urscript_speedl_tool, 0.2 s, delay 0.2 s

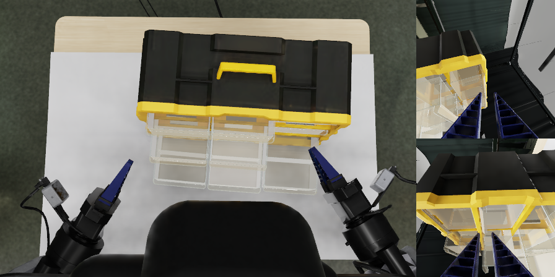R 215 1040 136, -46 0 89, 0 100 0, 21. L -150 950 99, 49 -28 83, -2 -95 -31, 22. Camera 1233, 0 99 16, 100 0 0

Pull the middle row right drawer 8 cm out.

speedl(in_tool([-0.005, -0.002, -0.004, 0.02, 0.00, 0.00]), a=5) # right
rq_move(202) # right
speedl(in_tool([0.000, 0.000, 0.000, 0.00, 0.00, 0.00]), a=5) # left
rq_move(200) # left
